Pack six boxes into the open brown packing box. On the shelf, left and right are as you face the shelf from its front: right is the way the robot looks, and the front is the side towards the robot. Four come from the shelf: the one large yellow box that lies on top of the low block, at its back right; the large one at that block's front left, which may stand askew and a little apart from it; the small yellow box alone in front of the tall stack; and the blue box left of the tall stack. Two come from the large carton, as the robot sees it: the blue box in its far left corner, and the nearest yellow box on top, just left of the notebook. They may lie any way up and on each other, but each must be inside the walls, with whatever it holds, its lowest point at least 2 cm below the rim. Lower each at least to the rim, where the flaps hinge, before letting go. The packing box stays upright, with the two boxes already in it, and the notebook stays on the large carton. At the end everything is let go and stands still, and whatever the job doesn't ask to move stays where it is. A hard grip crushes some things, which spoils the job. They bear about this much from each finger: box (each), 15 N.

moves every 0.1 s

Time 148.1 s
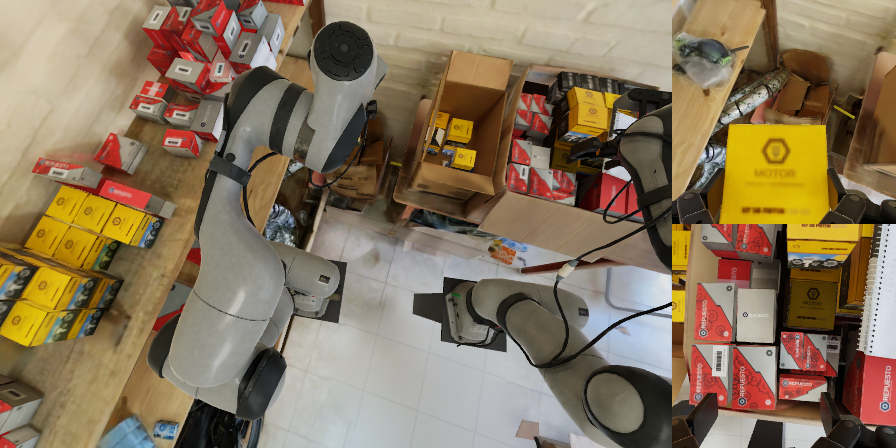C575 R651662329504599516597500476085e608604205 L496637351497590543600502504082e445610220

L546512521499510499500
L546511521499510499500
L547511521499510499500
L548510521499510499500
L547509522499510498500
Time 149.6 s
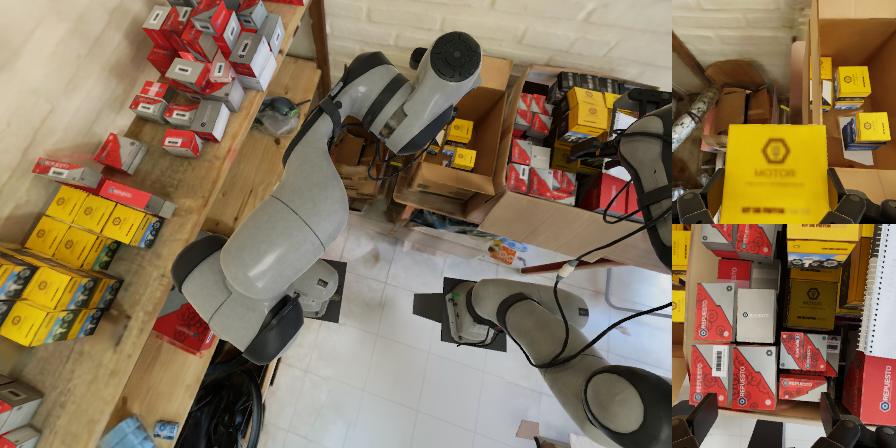C575 R651662329504599516597500476085e608604205 L547651361511590541596501472082e457598247

L550506527499503500500
L549506528
L549505529
L549505531
L548504531
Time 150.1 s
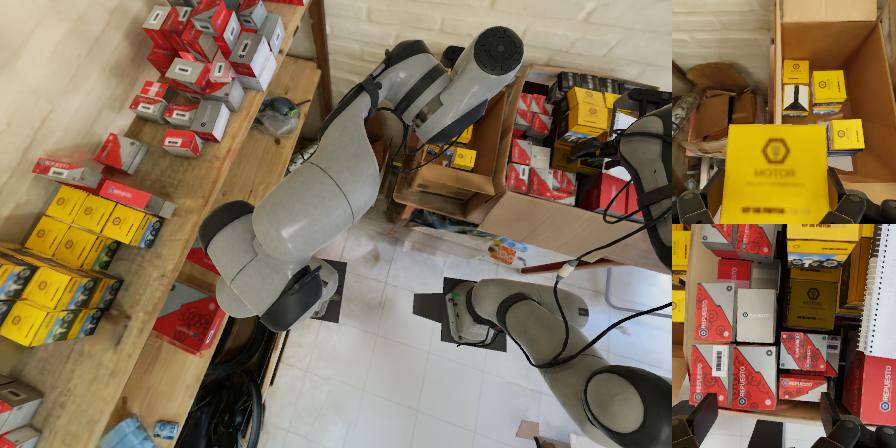C575 R651662329504599516597500476085e608604205 L565654364513591539595500470082e465597259

L549505532
L549506532
L548507532
L547511534
L545515536
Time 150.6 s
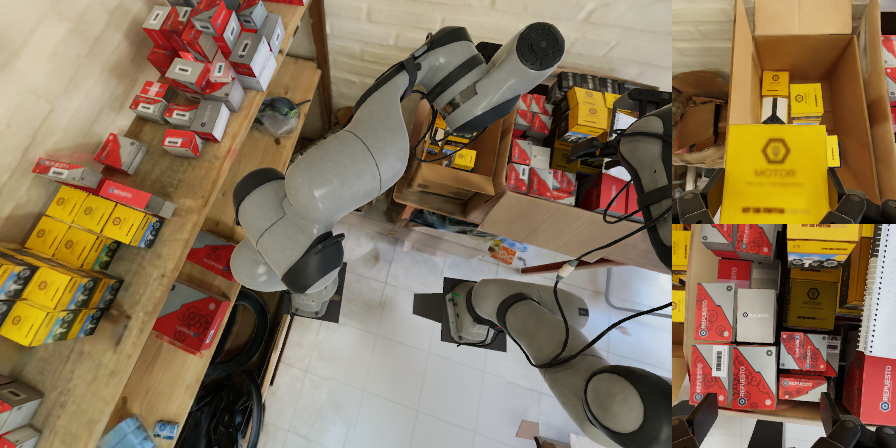C575 R651662329504599516597500476085e608604205 L582657369514591540595499470082e474598273

L542517537
L538522541
L534526544
L530528545
L526532547
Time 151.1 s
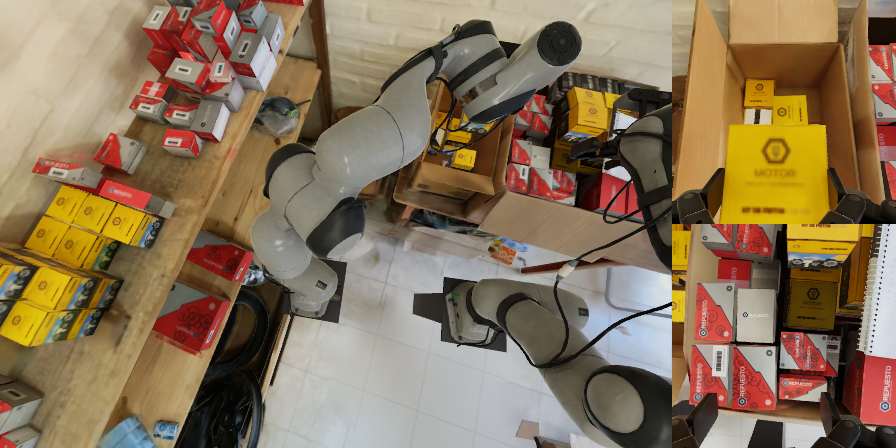C575 R651662329504599516597500476085e608604205 L595665377514591539595499470082e483603287

L523534548
L519533547
L514525541
L512522538
L510518535503499501500
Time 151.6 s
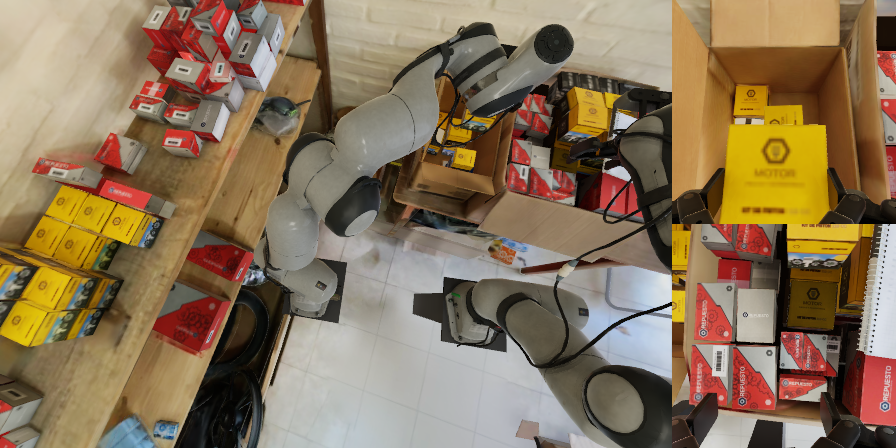C575 R651662329504599516597500476085e608604205 L601675386513592537595499470082e490610297

L508517533504500501500
L507516532504500501500
L506515530503500501500
L505514528503499501500
L504513528503499502500
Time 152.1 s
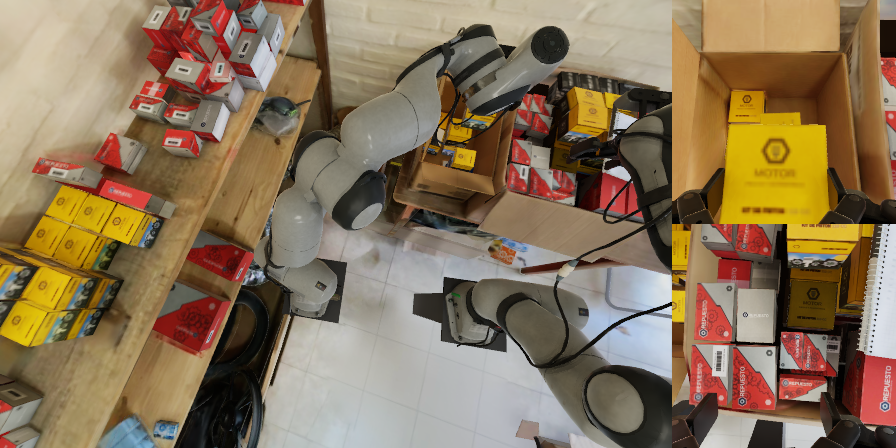C575 R651662329504599516597500476085e608604205 L603678390514592538595498470082e492613301

L504513527503500502500
L503513526503500502500
L502513526503500502500
L501510524503500502500
L500508522504500502500
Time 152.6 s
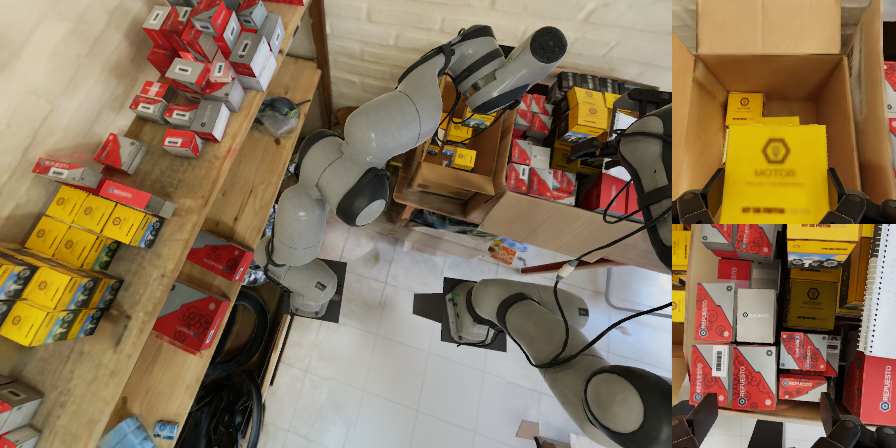C575 R651662329504599516597500476085e608604205 L605681392514592537595498470082e494615303

L500507521504500502500
L499506520504500502500
L499506519503500502500
L498507520503500502500
L499507517
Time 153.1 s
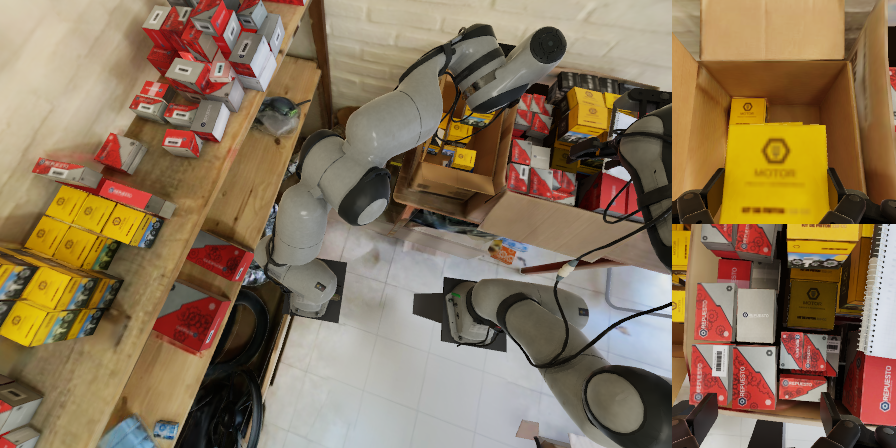C575 R651662329504599516597500476085e608604205 L604681395513591539596500470082e495616303

L501506512
L502503506
hold
L500497499
L498497498
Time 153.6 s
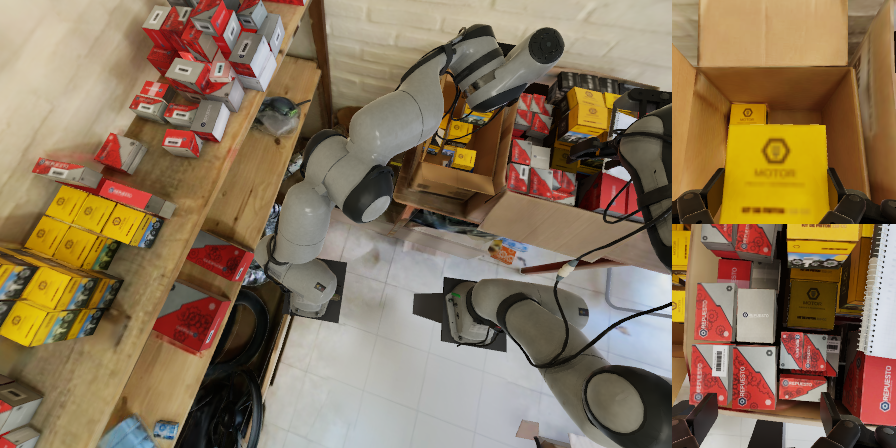C575 R651662329504599516597500476085e608604205 L605683398513591540596500470082e496618305

L497498498
L496499498
L496499498
L496499498
L496499498
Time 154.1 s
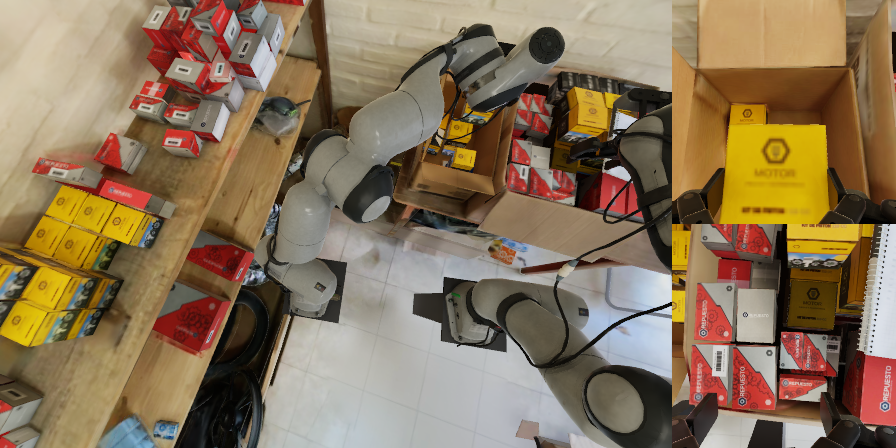C575 R651662329504599516597500476085e608604205 L605683398513591540595500470082e497618305

L496499498
L496499498
L499513503
L501527509
L502528509
L507537512
L512543513
L513537511
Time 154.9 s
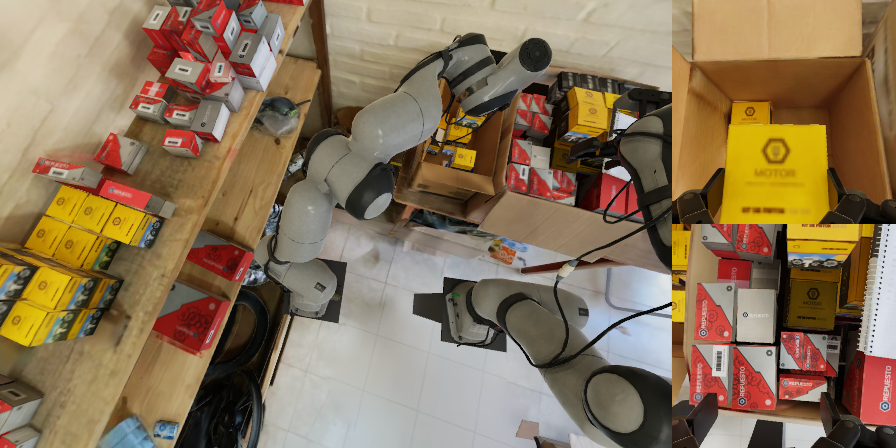C575 R651662329504599516597500476085e608604205 L604692401511591540595502469082e497620307

L512538508
L511535505
L510532504501498498500
L509526502501498498500
L509523502501497498500
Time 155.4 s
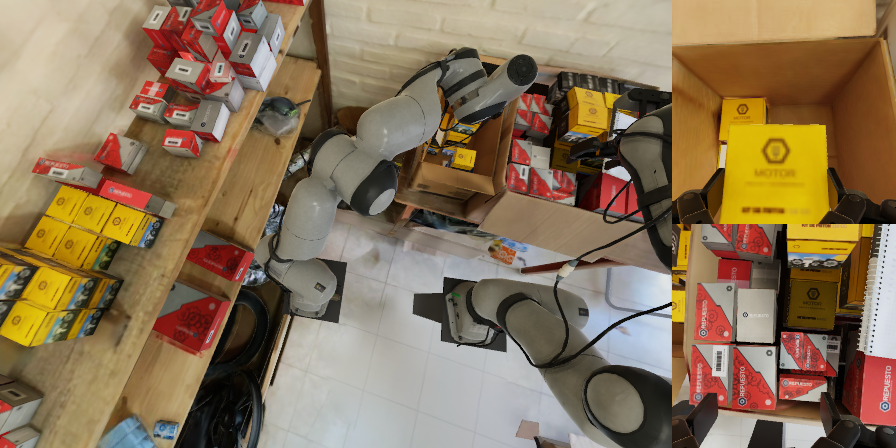C575 R651662329504599516597500476085e608604205 L605703402511591539595502468082e499623310

L509520501501497497500
L508519501501497497500
L508518501501497497500
L507516502501497498500
L507516502501498498500
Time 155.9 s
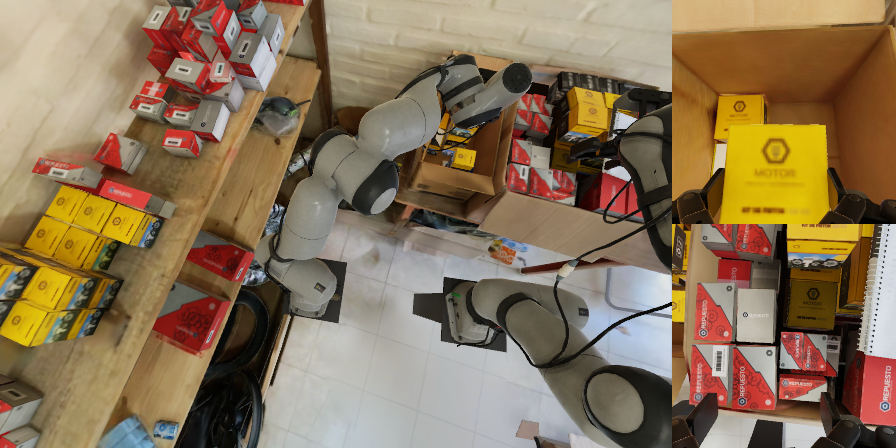C575 R651662329504599516597500476085e608604205 L605707402511591540595502468082e500624310

L508516502501498498500
L508515501500498497500
L508513501500497497500
L508510501500497497500
L508508501501497497500
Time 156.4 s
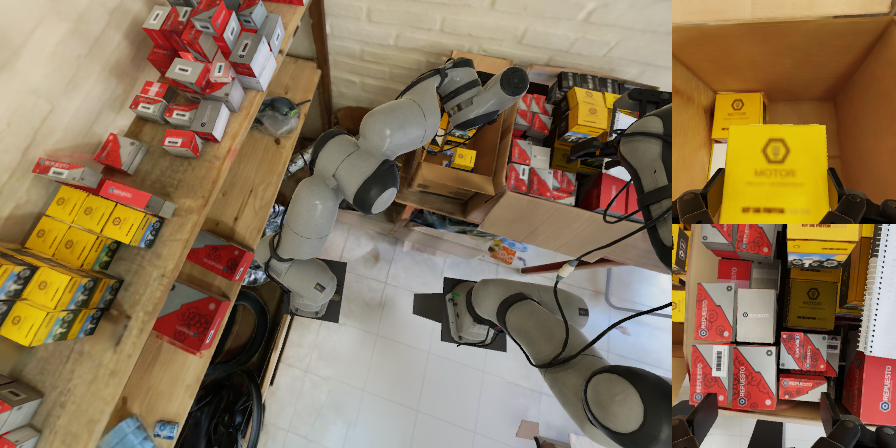C575 R651662329504599516597500476085e608604205 L605710402511591540595502468082e500625311

L508507501501497498500
L508507501501497498500
L507507501500497498500
L507506501
L505504502
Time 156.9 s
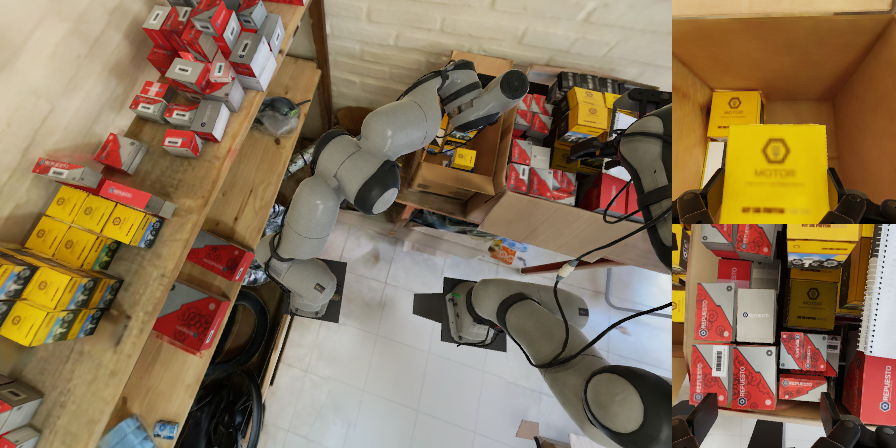C575 R651662329504599516597500476085e608604205 L606711402511591540595501470082e501626311

L504501503
L503499503
L502498502
L501499501
hold
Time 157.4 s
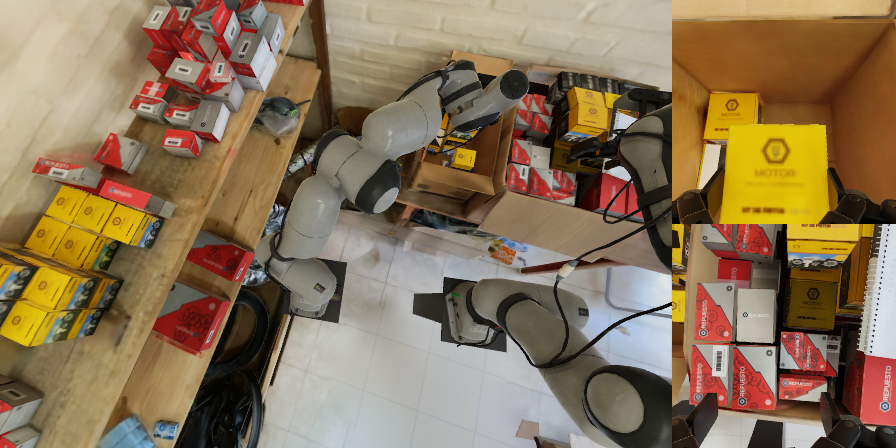C575 R651662329504599516597500476085e608604205 L607711402512591540596500471082e501626311

hold
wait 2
L499500500500501500508
L499500500500501500508
L499500500500501500507
hold
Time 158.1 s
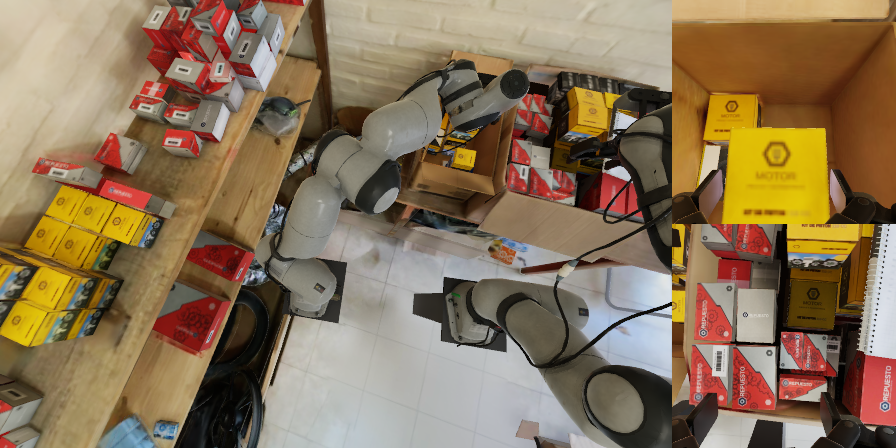C575 R651662329504599516597500476085e608604205 L607711403512591540596500471089e501626311

L499501499
L499501499
L499501499
L499501499
L499501499
L499501499
L498478497
L497456496
L494438486
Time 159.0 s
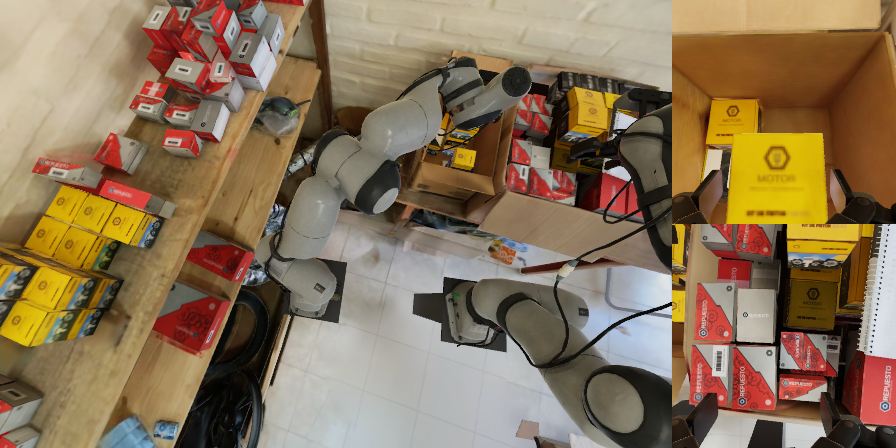C575 R651662329504599516597500476085e608604205 L607706403513590542595501469089e501625310

L490428474
L485434458
L481443447497499501500
L476455439497499501500
L473462435496499501500
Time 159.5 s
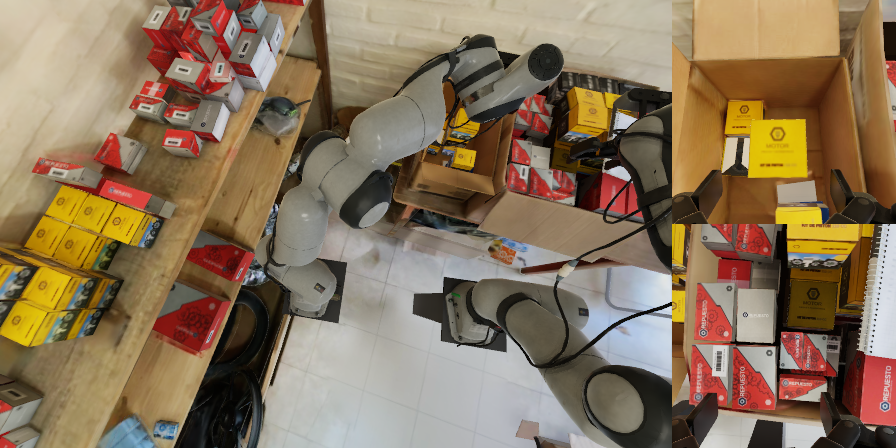C575 R651662329504599516597500476085e608604205 L605683391513589543595501469089e494614300

L470464434497498501500
L469464435497498500500
L468463436497497500500
L468463436497497500500
L474475453498496500500
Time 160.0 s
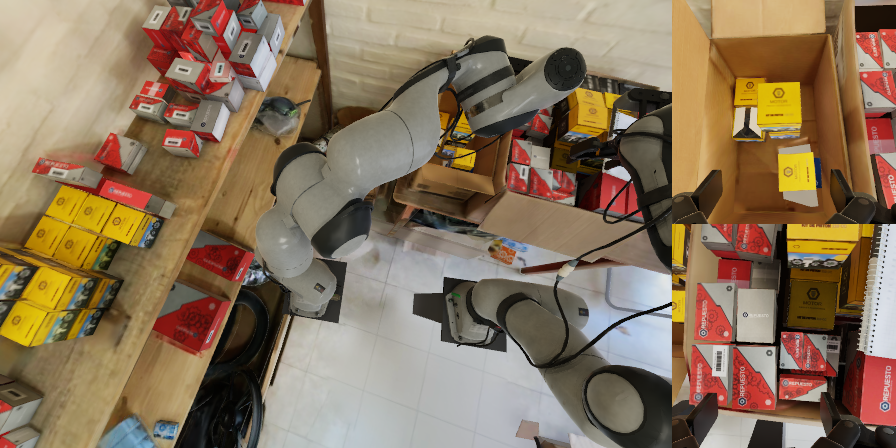C575 R651662329504599516597500476085e608604205 L599668371513590542594501467089e485604286

L480487469498496500500
L487498483497496499500
L492504490496496499500
L495505493496497499500
L496503493497497498500
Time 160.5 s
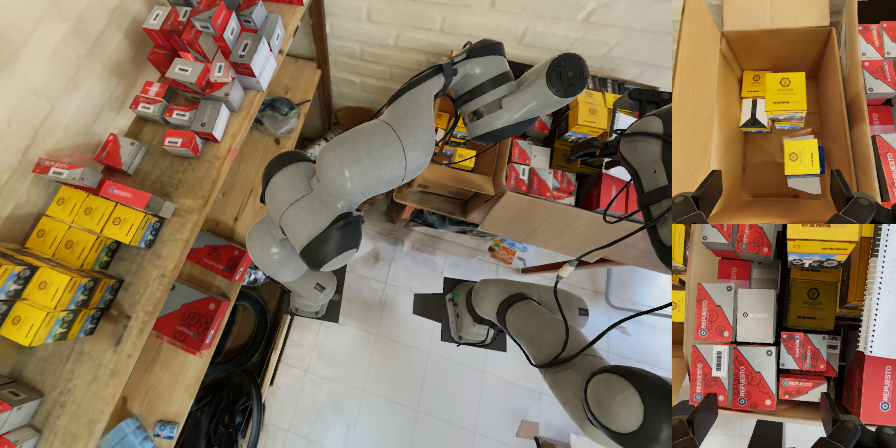C575 R651662329504599516597500476085e608604205 L595667366512590542595502468089e481601281

L498500494498498499500
L498498495
L498497496
L498497497
L497498498
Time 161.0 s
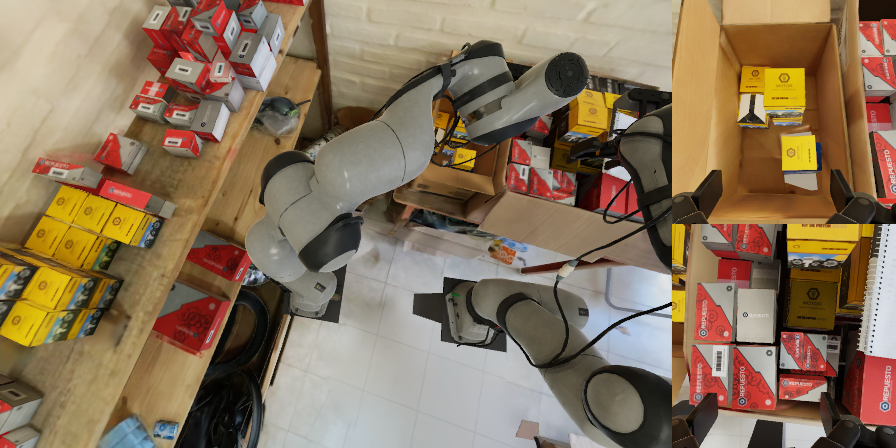C575 R651662329504599516597500476085e608604205 L595666365512591541595500470089e481601281

L498499499
hold
hold
hold
hold
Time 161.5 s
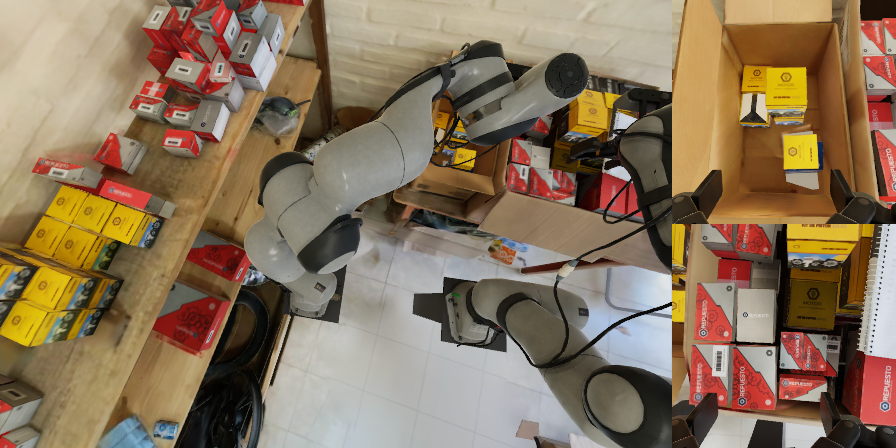C575 R651662329504599516597500476085e608604205 L594666365512591541595501470089e481601280

hold
hold
hold
hold
hold
